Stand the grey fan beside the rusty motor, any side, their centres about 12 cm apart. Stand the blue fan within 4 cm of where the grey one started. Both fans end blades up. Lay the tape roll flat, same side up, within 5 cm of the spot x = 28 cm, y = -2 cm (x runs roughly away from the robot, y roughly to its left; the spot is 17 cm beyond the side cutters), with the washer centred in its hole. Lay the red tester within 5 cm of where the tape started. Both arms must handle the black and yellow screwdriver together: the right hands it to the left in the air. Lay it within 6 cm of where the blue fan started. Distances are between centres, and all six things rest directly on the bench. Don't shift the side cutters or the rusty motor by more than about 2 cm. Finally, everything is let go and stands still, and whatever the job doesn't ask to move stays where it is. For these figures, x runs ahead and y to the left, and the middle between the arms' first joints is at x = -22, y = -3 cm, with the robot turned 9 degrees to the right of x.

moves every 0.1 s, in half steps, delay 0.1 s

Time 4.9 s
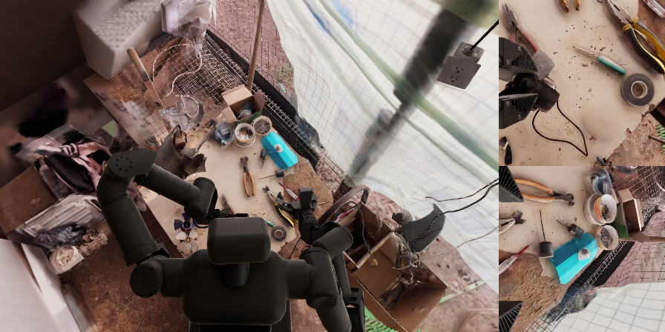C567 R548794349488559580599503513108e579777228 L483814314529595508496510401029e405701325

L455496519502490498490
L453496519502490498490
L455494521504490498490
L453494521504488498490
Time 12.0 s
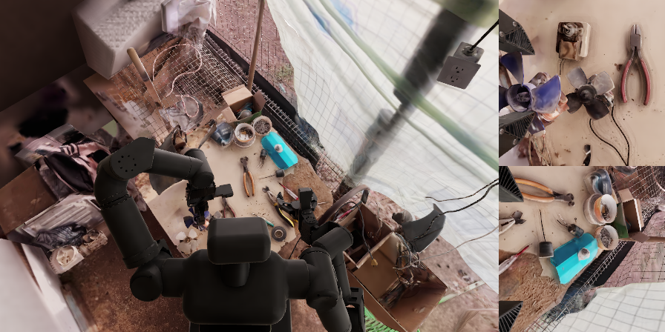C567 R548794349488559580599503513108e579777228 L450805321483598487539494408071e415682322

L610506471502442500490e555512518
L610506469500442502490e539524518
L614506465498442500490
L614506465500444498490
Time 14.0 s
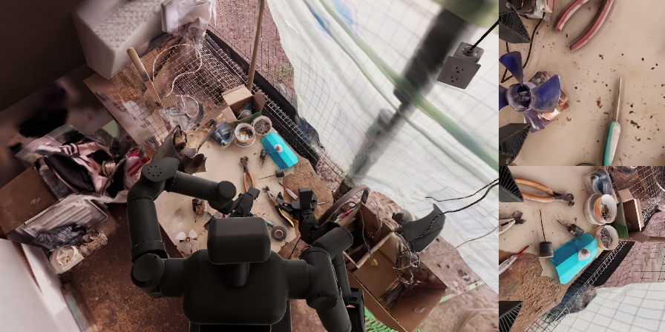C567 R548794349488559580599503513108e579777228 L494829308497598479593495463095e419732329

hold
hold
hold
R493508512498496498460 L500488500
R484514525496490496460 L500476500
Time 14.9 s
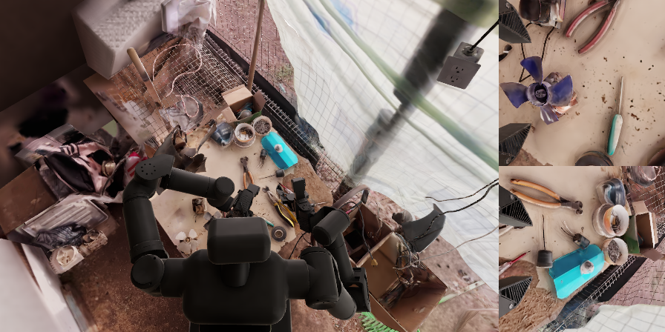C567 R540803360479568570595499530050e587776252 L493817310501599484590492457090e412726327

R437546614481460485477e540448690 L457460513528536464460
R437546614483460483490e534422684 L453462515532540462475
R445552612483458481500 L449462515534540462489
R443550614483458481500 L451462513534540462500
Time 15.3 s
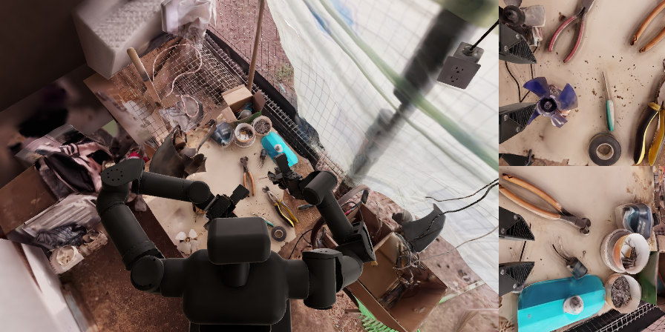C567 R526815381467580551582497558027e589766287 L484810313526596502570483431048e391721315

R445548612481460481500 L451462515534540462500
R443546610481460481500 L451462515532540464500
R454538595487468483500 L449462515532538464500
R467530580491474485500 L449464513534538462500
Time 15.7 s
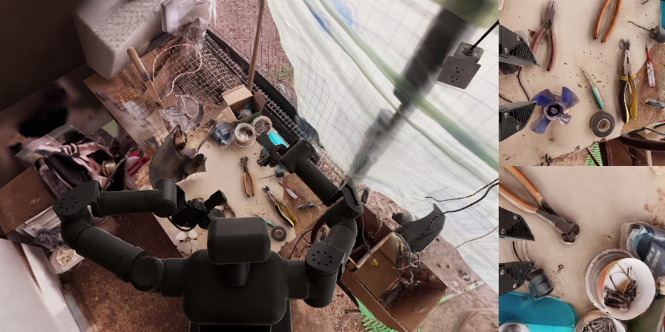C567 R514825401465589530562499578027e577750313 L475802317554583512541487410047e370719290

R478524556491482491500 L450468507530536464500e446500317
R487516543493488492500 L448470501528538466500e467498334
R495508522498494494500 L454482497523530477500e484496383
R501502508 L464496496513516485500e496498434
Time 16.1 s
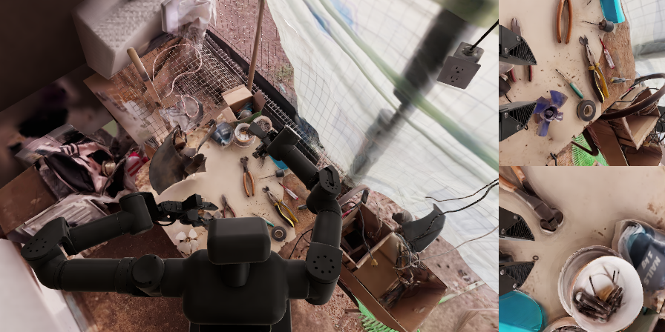C567 R510829409466592522554500584027e563743323 L469796319573568512518497402047e362719265

L484498501505506492500
L492502503
hold
hold
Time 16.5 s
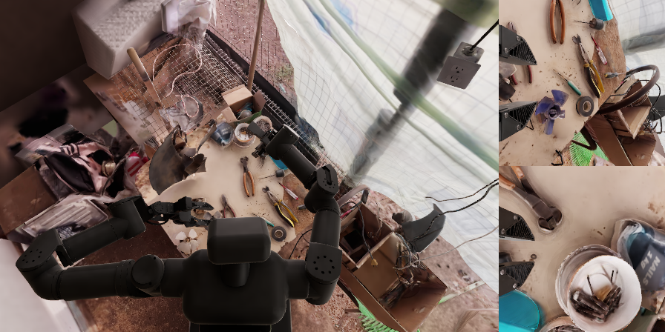C567 R510829410467592522554500584027e561743323 L466796319577563511513501401047e361719258

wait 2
R498510504
R494520506
R486536507
R480550507
R484542503
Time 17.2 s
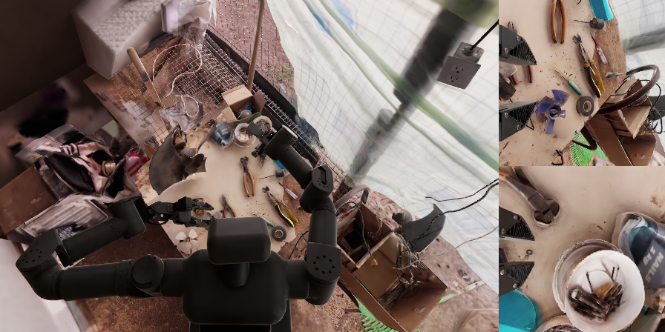C567 R509834412467592523554499584027e556744324 L466796319576564511513501401047e361719258

R490526499
R494516500
R494514498
R494510496498500502481
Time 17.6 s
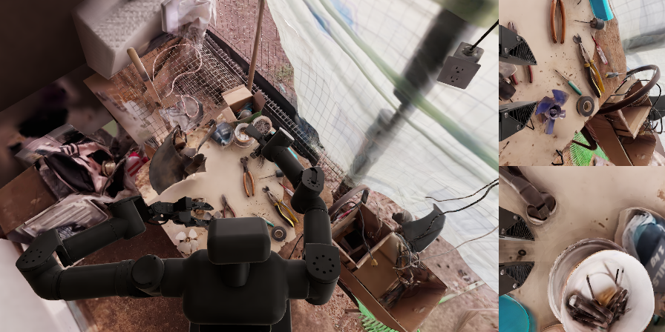C567 R508839413467592522554499584027e549745324 L466796319576564511513501401047e361719258

R496504498498500502481
R496506494498500500485
R493506492
R495506492
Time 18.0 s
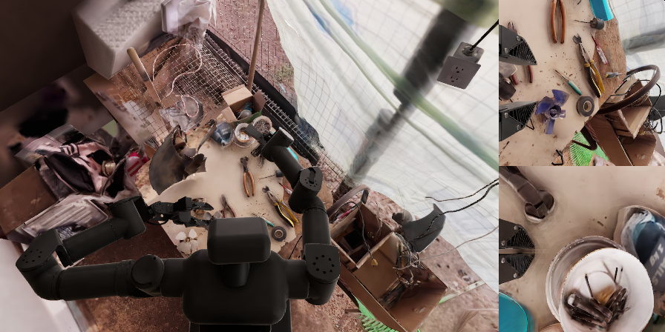C567 R508839413467592523554499584007e547744324 L466796319576564511513501401047e361719258

R495506492
R495506492
R496506494
R498506494
R498506494
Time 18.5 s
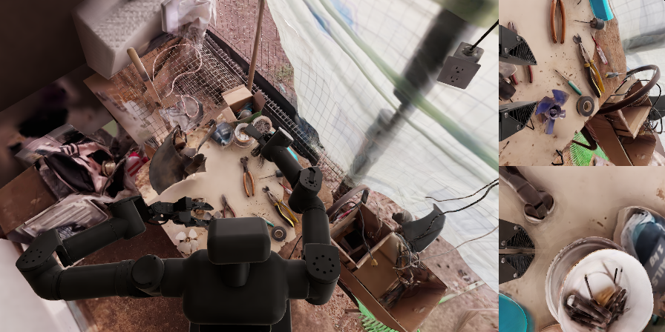C567 R507839413467592522554499584007e548744324 L466796319576564511513501401047e361719258

R498506494
R498506494
R498506494
R498506494
R498506494
R498506494
R498506494
R498492494
R498478494
R489458491
R479444487
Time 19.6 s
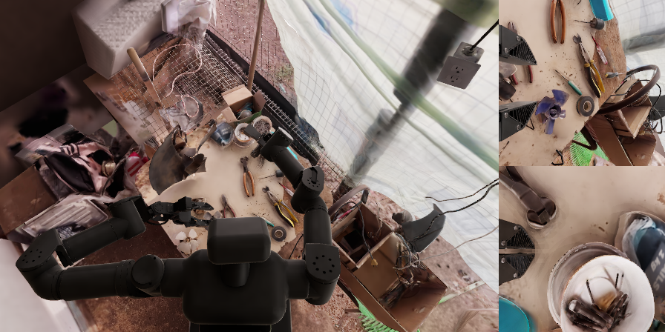C567 R507837411468592521554500584007e550745324 L466796319576564511513501401047e361719258

R449458461
R428478437
R408492412500496506500
R402492404502498506500
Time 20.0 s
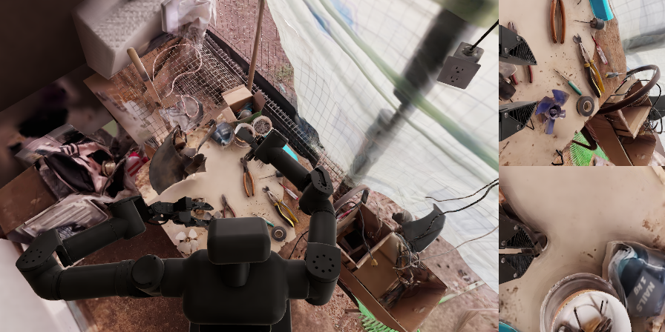C567 R495831399468592522554499584007e557748321 L466796319576564511513501401047e361719258

R406494404
R402494404
R421502425
R440514446e485520487
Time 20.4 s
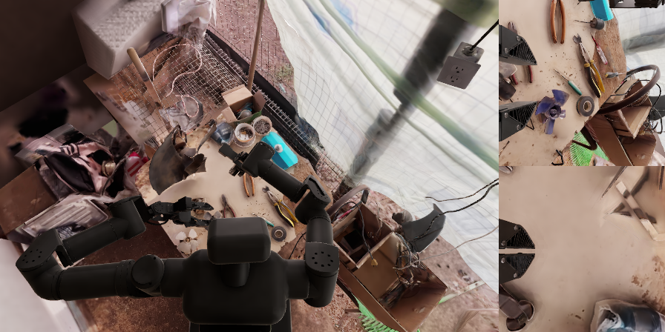C567 R480831383467592523554498584007e555756317 L466796319576564511513501401047e361719258

R472530474e498506496
R494538496
R504530504
R502520502
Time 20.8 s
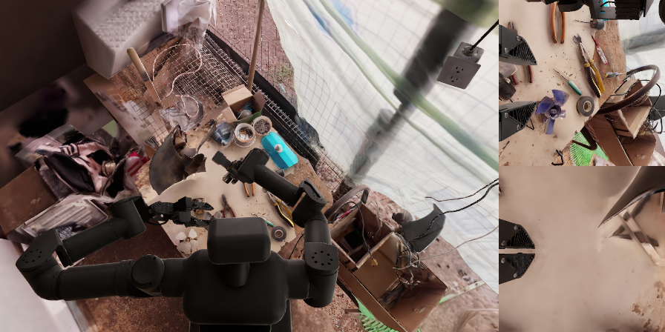C567 R474838378466591522554499584007e553759315 L466796319576564511513501401047e361719258

R498508502500500502517
R498502502500500502517e507490508
R502498504500500500514e507488508
R509498509502500498505
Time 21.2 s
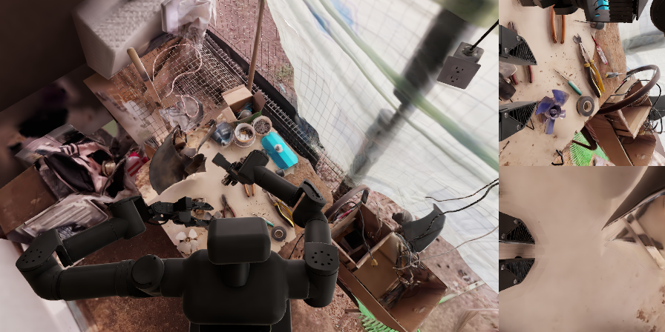C567 R473839377465591522554501584021e553759315 L466796319576564511513501401047e361719258

R505498508
R502498506
R500498504
hold
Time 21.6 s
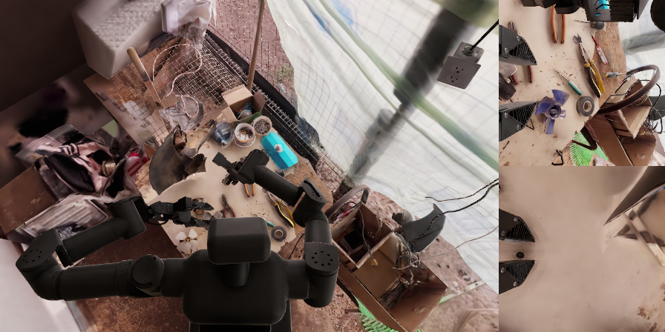C567 R474839378466591522554500584023e554758315 L466796319576564511513501401047e361719258

hold
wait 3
R502486498
R504474498
R513460487502498502540
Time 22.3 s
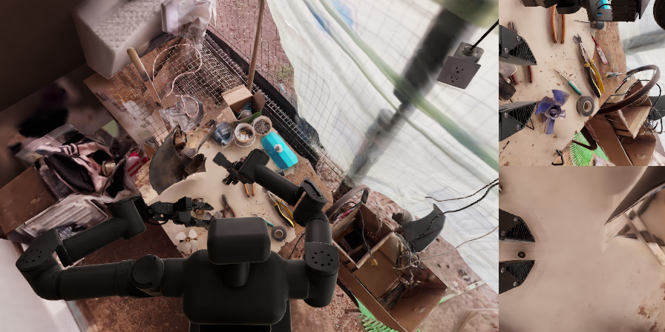C567 R475838377466591522554500584023e555758315 L466796319576564511513501401047e361719258

R526454474502496502540
R551470449500490500540e579492489
R568486430500486500535e601490479
R589496418502484498524
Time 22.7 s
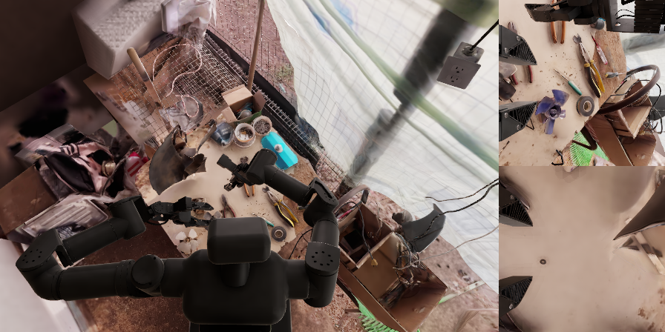C567 R484831368464591520549500587072e569757312 L466796319576564511513501401047e361719258

R590496408502484500514
R590496400500482500505
R590496400500482498500
R592496402500482498500
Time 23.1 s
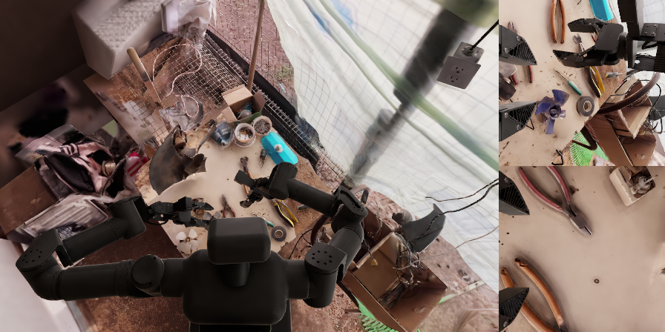C567 R502830349462591516538500593086e592752302 L466796319576564511513501401047e361719258

R592496402500482500500
R594496402500484500500
R594496400500484498500
R592496400500484498500
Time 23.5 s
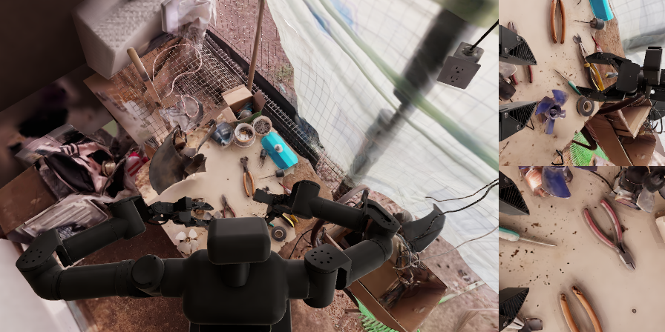C567 R518828333460591512528499596086e609742289 L466796319576564511513501401047e361719258

R590496400498484498500
R577500413498486498500
R563500428498488498500
R546500443498492500500
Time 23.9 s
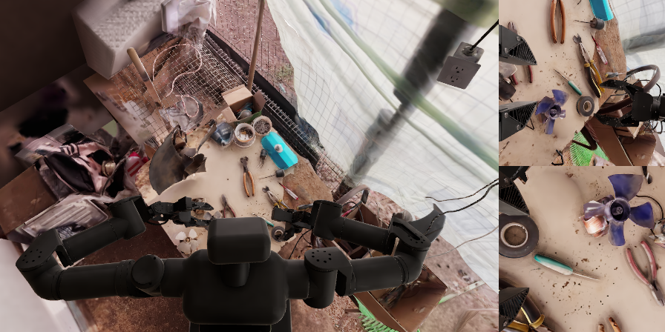C567 R535827314459591507516499599086e621727270 L466796319576564511513501401047e361719258

R535500458498494500500
R518500475
R505500490
R496498498
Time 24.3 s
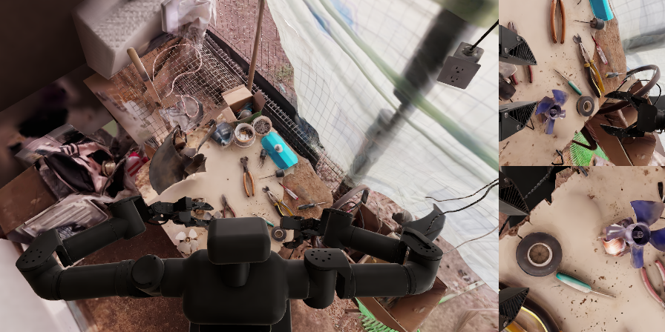C567 R540827309459591506513500599086e623721264 L466796319576564511513501401047e361719258

R496500498
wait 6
R496508502500496500500
R492518503500492500500
R486538503500490500500
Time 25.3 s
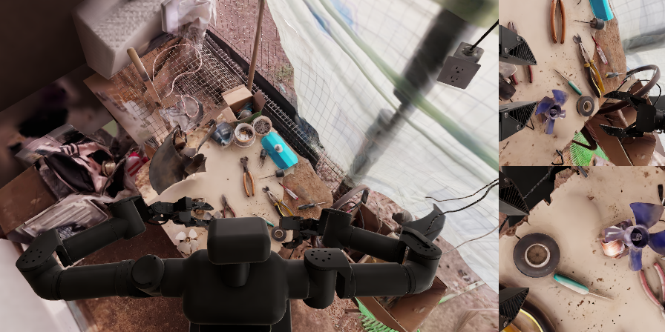C567 R539829309459591505510499599086e623723265 L466796319576564511513501401047e361719258

R480554501500488500500
R480548497498492500500
R484536497
R492526501
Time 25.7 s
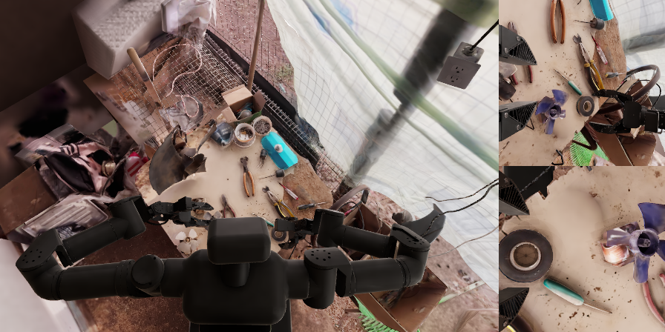C567 R535837309459591502504499600086e621729269 L466796319576564511513501401047e361719258

R494522500
R498512500500500500468
R500506500500500500468
R504502502500502500474
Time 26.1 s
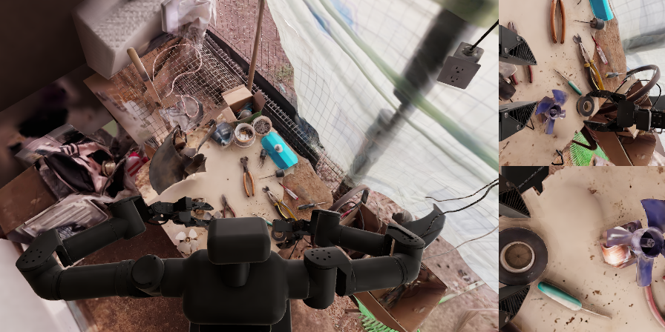C567 R534840309458591502504500600075e620732271 L466796319576564511513501401047e361719258

R504502502500502498486
R504502500500500498486
R504502500500500500486
R504502500
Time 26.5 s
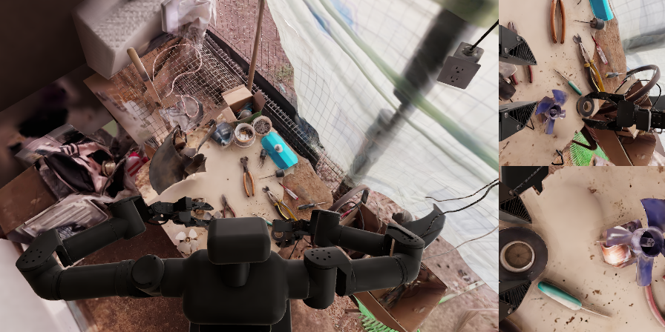C567 R534840309458591502504499600069e620732271 L466796319576564511513501401047e361719258

R504502500
hold
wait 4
R502490500
R502476500
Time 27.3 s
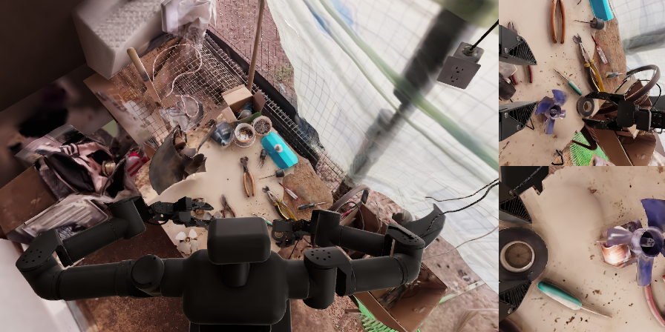C567 R534840309458591502505499600069e620732271 L466796319576564511513501401047e361719258

R490450507
R477430516502500502490
R455444543504504504490
R436468564504506504490
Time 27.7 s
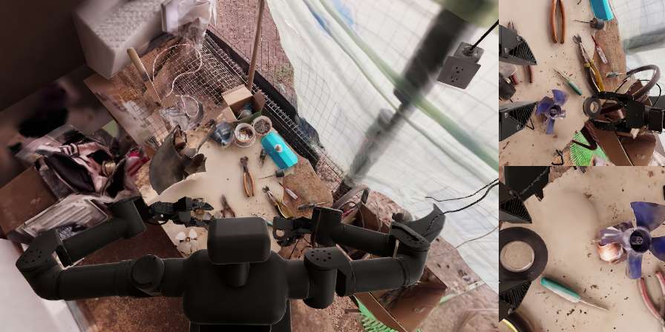C567 R534832310460592502507501600069e620730272 L466796319576564511513501401047e361719258

R413482588504508506490
R404486600506510506490
R399488607506512506490
R396488603504512506490e417576578
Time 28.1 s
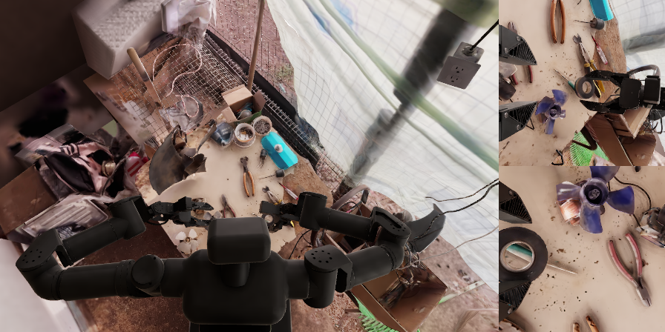C567 R518831329460591507516499599069e609743287 L466796319576564511513501401047e361719258

R397488605504512506490e408570572
R394490601504512506490
R396490601504512506490
R396488601504512506490
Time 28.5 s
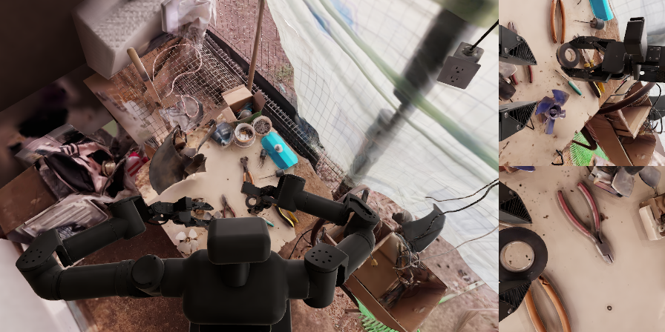C567 R502831347460591512525498597069e593754300 L466796319576564511513501401047e361719258

R400488603504514504490
R400486603504514504490
R408490592504512506490
R417494582504510506490
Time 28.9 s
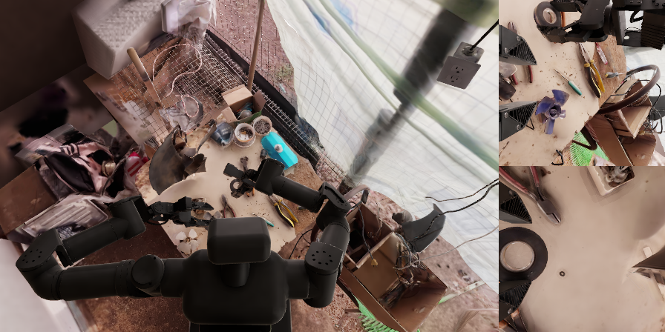C567 R484831366460590518535497594069e572758311 L466796319576564511513501401047e361719258

R443514554502506504490
R462530531
R485536511
R488528503
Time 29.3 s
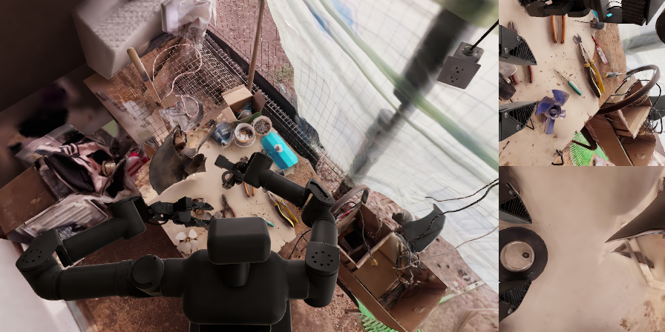C567 R475836376460589521539496592069e561758315 L466796319576564511513501401047e361719258

R490512501
R488500499
R488492501
R488490501
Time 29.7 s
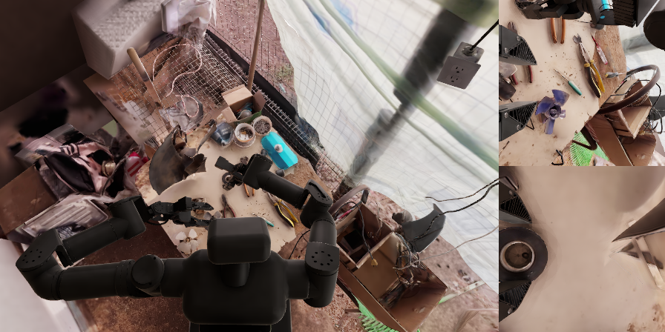C567 R475839376460589520539496592069e560759314 L466796319576564511513501401047e361719258

R488490501
R488490501
R490492503
R494494502
R496496500
hold
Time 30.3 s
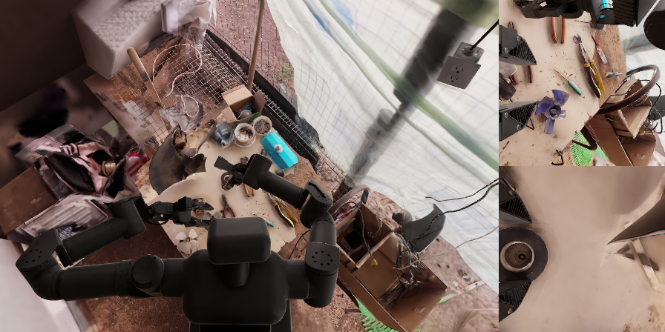C567 R474838376459589521538496592069e560759314 L466796319576564511513501401047e361719258

hold
hold
hold
R500504504
R500508506
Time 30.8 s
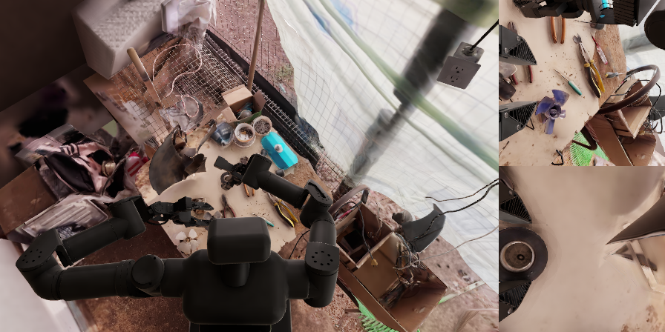C567 R474838377459589521538496592069e559759314 L466796319576564511513501401047e361719258

R500512504
R502514500
R500510498500502500516
R502508496500502500516
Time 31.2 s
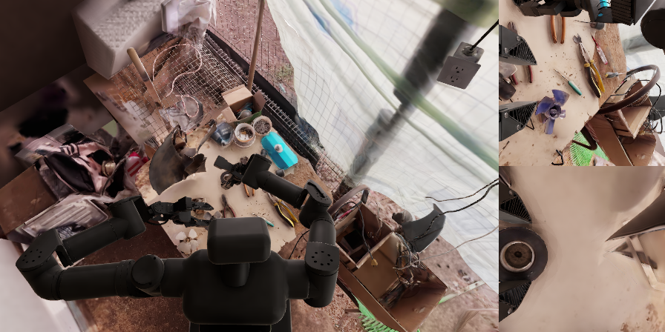C567 R474840378459589522539495592070e559759314 L466796319576564511513501401047e361719258

R502504496498500500514
R502502498498500500506
hold
R502504500
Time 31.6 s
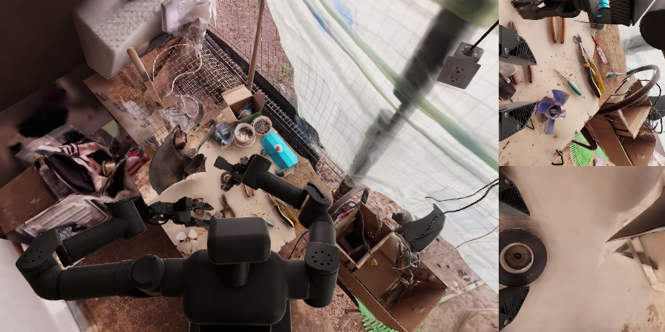C567 R473840377459589521539496592084e559759314 L466796319576564511513501401047e361719258

hold
hold
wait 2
R502488498
R504474496
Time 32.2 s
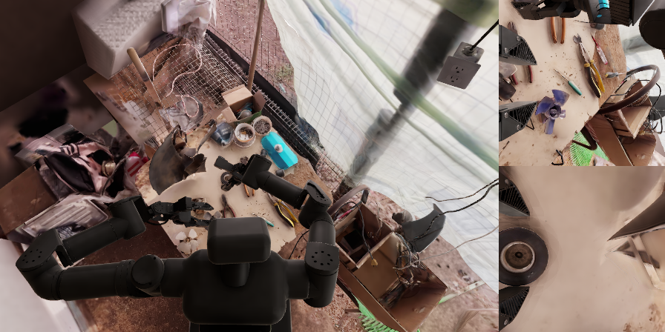C567 R474840377459589521539496592084e559759314 L466796319576564511513501401047e361719258

R518452497502500498460
R530438496502502498460
R562454492498508496460
R589476484496512494474
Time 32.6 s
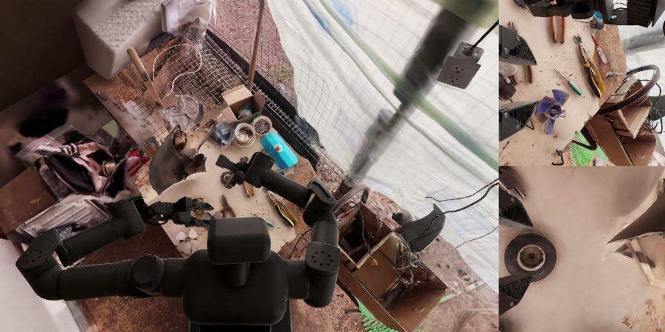C567 R480831375461590521541497591046e566758313 L466796319576564511513501401047e361719258

R617492476493514492486
R624492470493514492493
R634492471493516490500
R632494469493516490500e586476464
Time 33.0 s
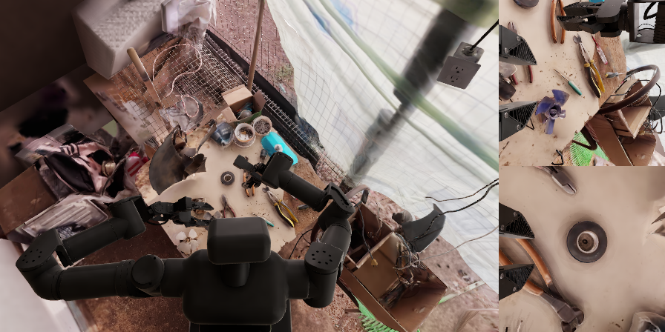C567 R505829369469593519550499587032e580756308 L466796319576564511513501401047e361719258

R632494471493518490500e586468464
R637490475495518490500
R635490473493516490500
R634494469491516491500
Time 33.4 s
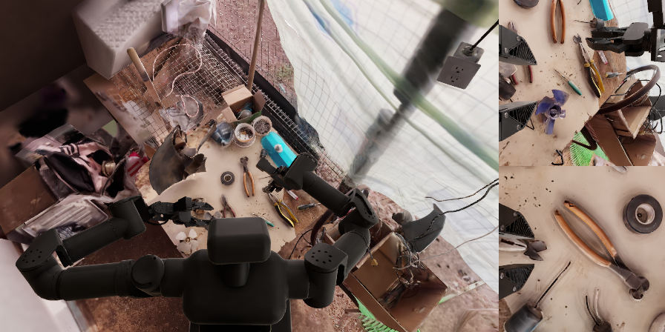C567 R528828363476596518559499581032e594752301 L466796319576564511513501401047e361719258

R615494475493514492500
R599496478495512492500e552454469
R569496482498508494500e539456479
R556496492498506494500
